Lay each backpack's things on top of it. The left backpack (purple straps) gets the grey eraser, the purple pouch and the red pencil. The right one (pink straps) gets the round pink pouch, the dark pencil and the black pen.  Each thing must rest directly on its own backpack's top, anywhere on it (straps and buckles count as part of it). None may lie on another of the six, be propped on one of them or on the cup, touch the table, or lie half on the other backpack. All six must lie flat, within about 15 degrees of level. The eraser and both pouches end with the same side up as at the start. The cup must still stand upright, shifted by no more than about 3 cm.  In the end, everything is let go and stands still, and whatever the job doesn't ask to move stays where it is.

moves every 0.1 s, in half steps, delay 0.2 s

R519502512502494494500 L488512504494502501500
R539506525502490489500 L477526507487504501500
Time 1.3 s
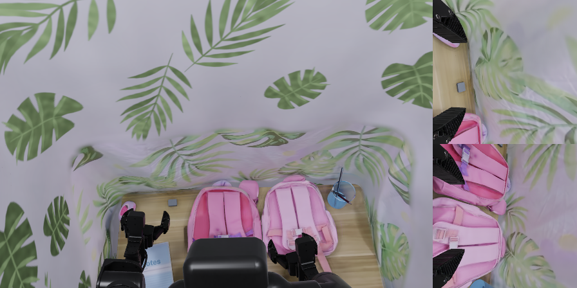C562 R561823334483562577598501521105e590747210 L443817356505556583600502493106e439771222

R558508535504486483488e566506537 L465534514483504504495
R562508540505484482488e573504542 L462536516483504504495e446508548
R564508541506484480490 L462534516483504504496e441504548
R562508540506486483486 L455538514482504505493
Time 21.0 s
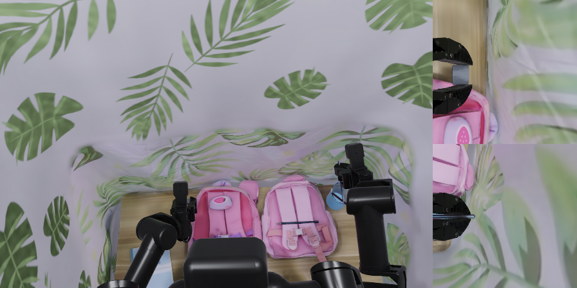C562 R613813394496579562597488521004e609767278 L472845373495579561600501506035e435780265

R470516483492480490497 L543500477e497500498
R463520476489472488497 L551498476502504501490
R474514486492480490497 L548498481
R473516483490480489497 L544498478500504500490
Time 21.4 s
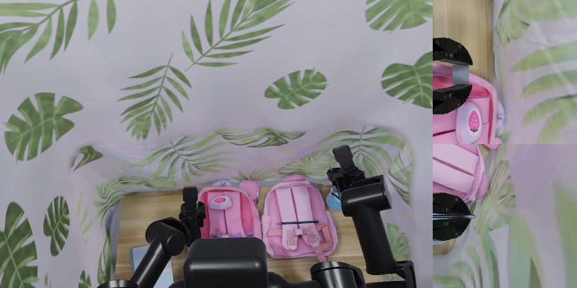C562 R606817390493584554590482539004e615762278 L484845368498579561600500503035e437781264

R462520478487472487497 L554498475502504501490
R473510487493480493497 L550500477e503500502
R470512488491480492497 L536504480e497500508
R461518480487472487497 L534506484500502500490
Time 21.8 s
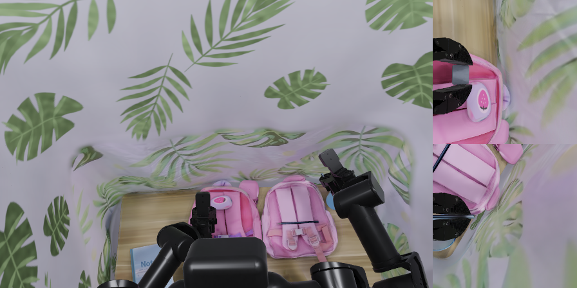C562 R601821386491588547582480553004e620757281 L494845363500579561600499500035e440781263

R454522476486466484497 L540516482
R453522477485466486497 L527524487500502500490
R453522477485466486497 L515534488
R455522478486466484497 L510538492e492498512
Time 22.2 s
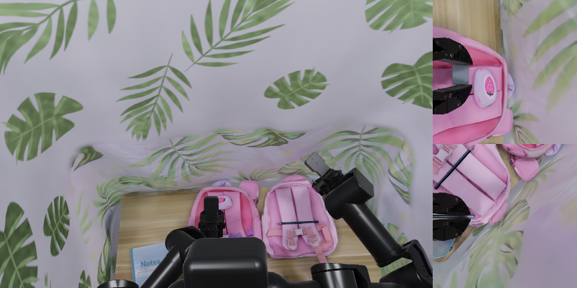C562 R592826380491593535567479572004e623752286 L499847361501578562600500499035e441781264

R454524476485466486497 L503534495e487498518
R454524476485466486497 L497526501
R457522478486468484497 L499512502
R455522478485468486497 L499504502
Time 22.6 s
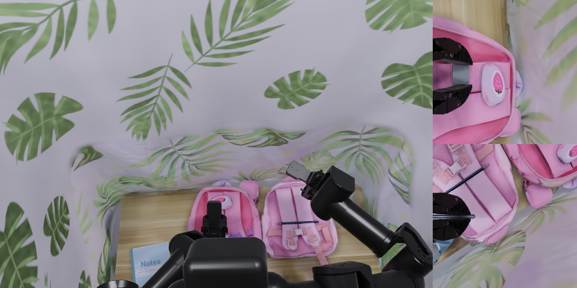C562 R583831374496598521543482589004e622748296 L500854360501579562600500499035e441781265

R451524476485466486497
R451524476485466486497 Le487496513
R451530476485466486497 Le485496516
R452534479485466486497 L496500502
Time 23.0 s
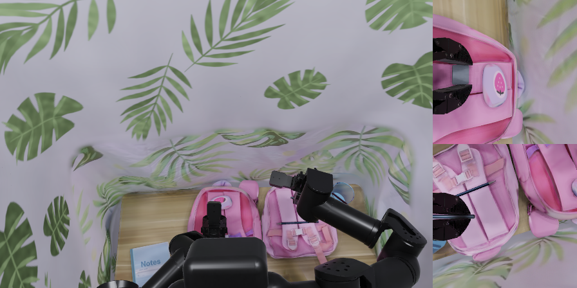C562 R574837368503599510519490598004e618747305 L501854360501579562600500499035e440781266

R457546478487470487497
R466550483489476491497
R480538487492484495497
R486530496496492495497
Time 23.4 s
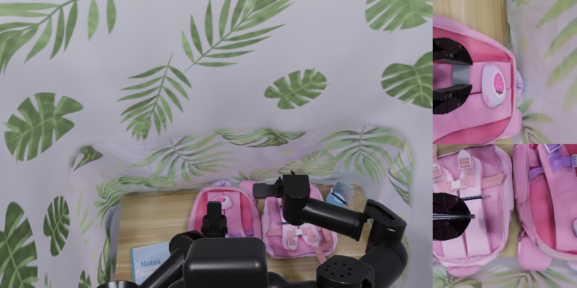C562 R567845364509600503501497600004e612748311 L501854360501579562600500499035e439781267

R491530499498494496497 Le486496515
R489530495497494498497 Le485496516
R494526498
R492522497
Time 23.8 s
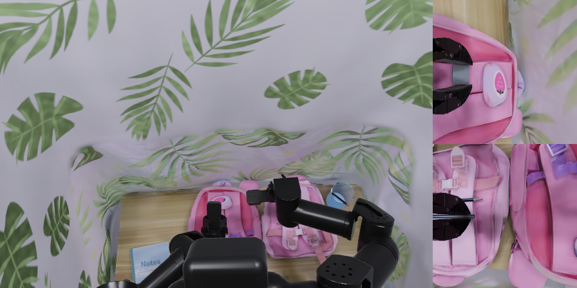C562 R565851364512599501496499600004e607751313 L500854360501579562600500499035e438780268

R495518497
R497516498
R497516498
R496516500
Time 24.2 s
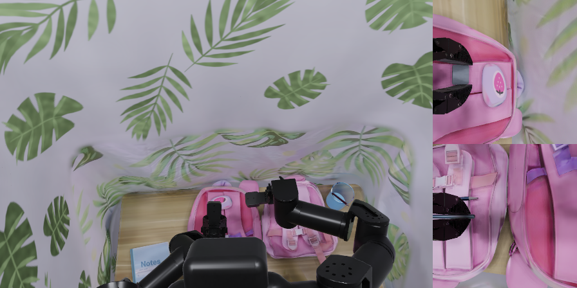C562 R565855363513599501495500600004e606753313 L501854360501579562600500499035e438780269

R494512498 Le489496514
R494506498 Le490496512
R494502501
R494500501
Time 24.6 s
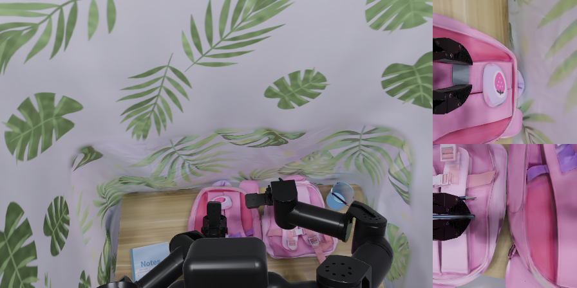C562 R565857363513599501495500600004e605754312 L500854360501579562600500499035e437780270

R494500501
hold
hold
hold
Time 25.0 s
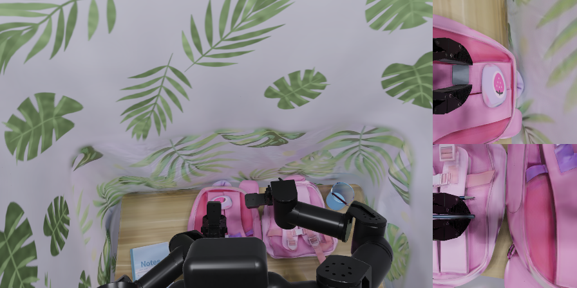C562 R564857363512599501495500600004e605754312 L501854360501579562600500499035e436780270

hold
hold
hold
R500500500500498500515 L499500502500502500519
R500500500500498500515 L500500500500502500519
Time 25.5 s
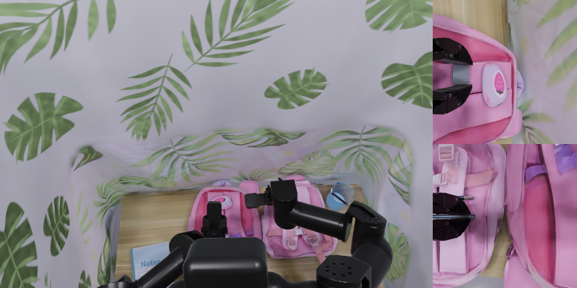C562 R564857363512599501495500600005e605754312 L500854360501579562600500499036e436780271

R503500499500500500512 L500500500500500500515
R503500499500500500505 L503500499500500500506
hold
hold
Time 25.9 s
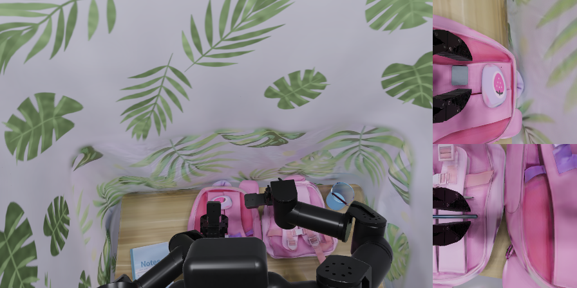C562 R564857363512599501495500600018e605754312 L500854360501579562600500499052e436780271

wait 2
R498478499 L499492497
R497456501 L500482496
R509440508502508501500 L500470493
R521432508502516501500 L498466492
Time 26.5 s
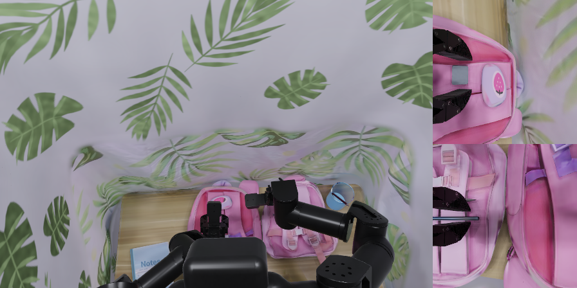C562 R564853363512599500495501600018e607752312 L501853360501579562600500498052e436780270

R521446508502514501500 L500474493
R529462511503522502506 L492466490
R546472506503534502506 L484454485498502499500
R558478509503538502508 L467454484500506500500
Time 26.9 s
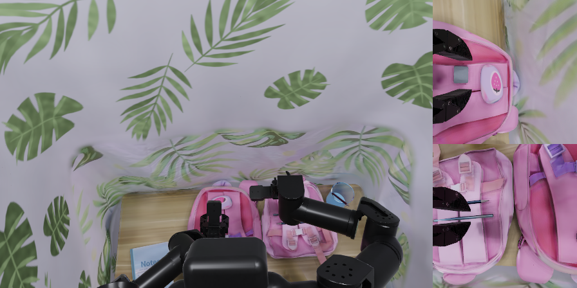C562 R571842364511599499511499599021e612748311 L499845357501579561600500498052e431778269

R557482508502538504506 L456460484500508500500
R557484508502540504507 L445472482497508501500
R558484509502540501505 L442476482500510500500
R558484509502538501507 L440480483500510500500
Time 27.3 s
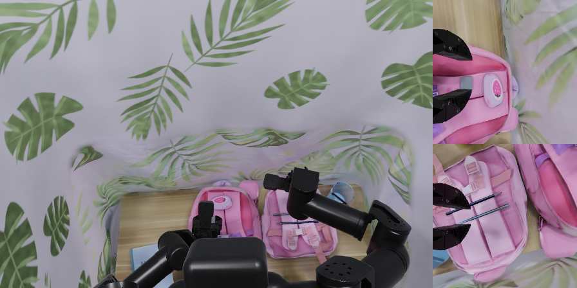C562 R581839365509600498535498594028e615748308 L492839354504580560600500493052e422775267

R558484509503538502505 L439482480497510501500
R561484508503540502507 L441480484497510501500
R560484507502540504505 L441482484499510502500
R560484507502538504507 L441482481500510500500
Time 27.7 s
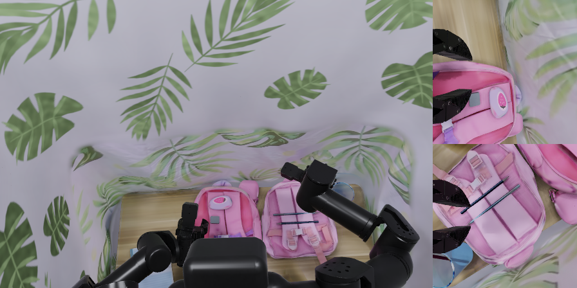C562 R592836366507600498559498581035e617748304 L479835350509581558599500485052e409768264

R561484508503538502505 L441482481498508499500
R560484507502540501507 L444482483499508502500e453454477
R558486506501540503505 L449482487499508502500e459456479
R553488503501540503506e456562479 L459486486498506499500
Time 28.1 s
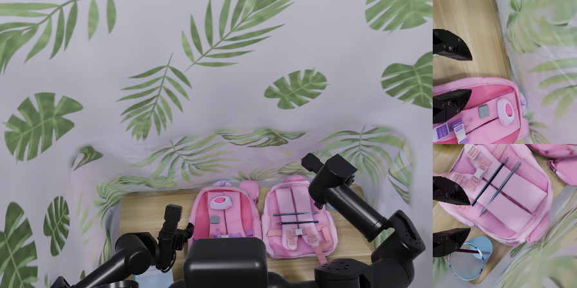C562 R607831369505600498580497560043e616752301 L466832346513581557598500478052e397757260

R551494494501544506505e455554485 L463488488500506500500
R557494496501546506507e464536496 L475492491
R548494499500538504505 L484494495
R531494503501526503500 L493494496
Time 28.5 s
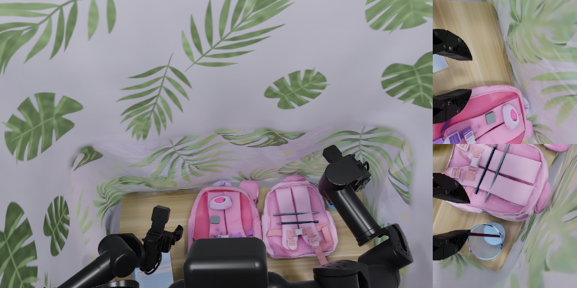C562 R617829369503600499592498538049e611758300 L460830344514582556597500475052e391751258

R525494506502520504500 L497496498
R521494504502518504500
R520492506502516501500
R514496504501512503500
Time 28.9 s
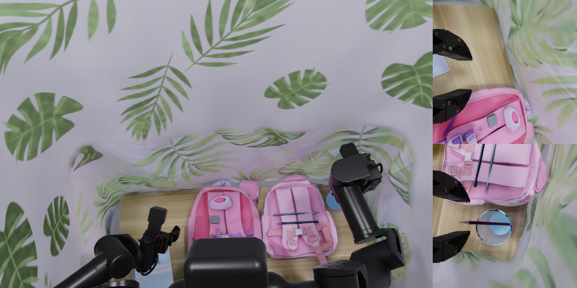C562 R623828369501600499597499523052e608760301 L459830344514582556597500475052e390749258

R510496504501510503500
R511494505502510501505
R510496504502510501505
R510496504501510503500
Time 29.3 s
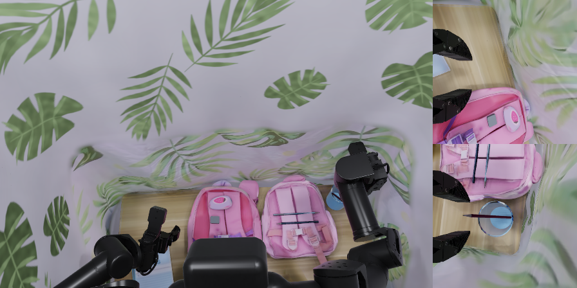C562 R626827370501600499599499516053e607760303 L459830344515582556597500475052e390749258

R505498503501508503500
R501498503
R496500502
hold
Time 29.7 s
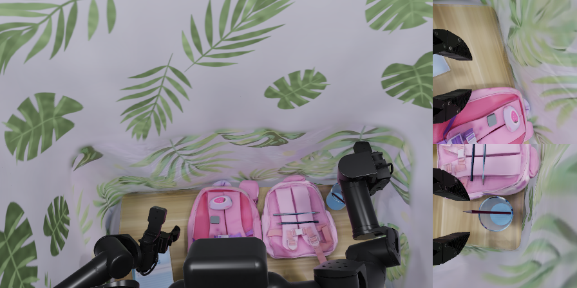C562 R628826370500600499599500511056e606759304 L459830344515582556597500475052e390749258

hold
R498498503
hold
hold
hold
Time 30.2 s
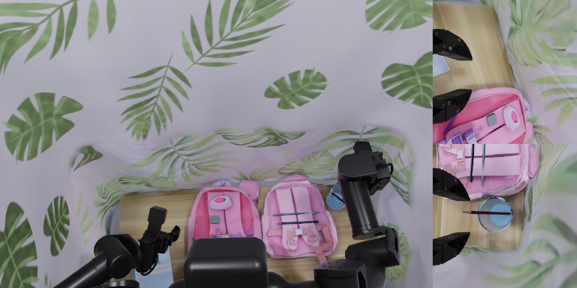C562 R628826370500600500599500511056e606760304 L459830344515582556597500475052e390749258

hold
R493522496500500500485
R490542494500500500485
R488536490499500502489
R493530493499500502487
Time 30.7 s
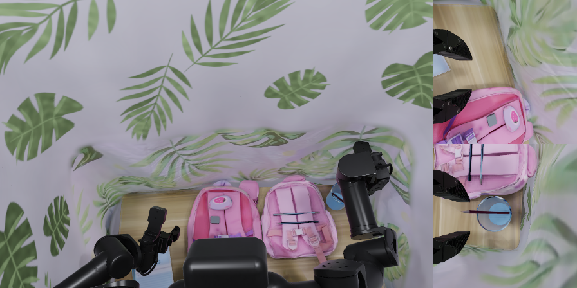C562 R627830370500600500599499511046e604761304 L459830344515582556597500475052e390749258

R498532496500500500490
R494532494499500502493
R497526493
R499520497
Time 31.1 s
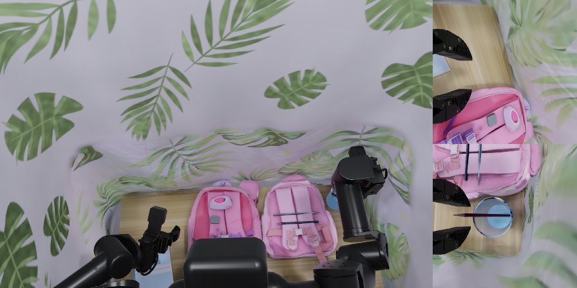C562 R626836369500600500599500511034e600764303 L459830344515582556597500475052e390749258

R499518497
R499516497
R499516497
R499516497
